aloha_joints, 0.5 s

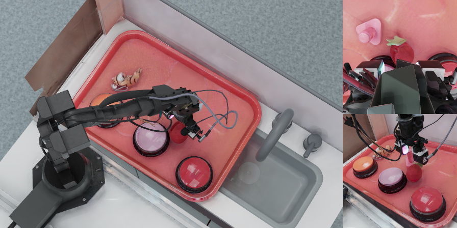R joints -26 4 30 0 55 -23, 245 -121 93, -1 0 -100, -6 -100 0, 41. Camera -36 -329 1341, 22 18 -96, 64 -77 0
[-0.457, 0.078, 0.527, 0.001, 0.967, -0.397, 0.97]

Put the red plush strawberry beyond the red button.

[-0.455, 0.168, 0.568, -0.004, 0.839, -0.393, 0.99]
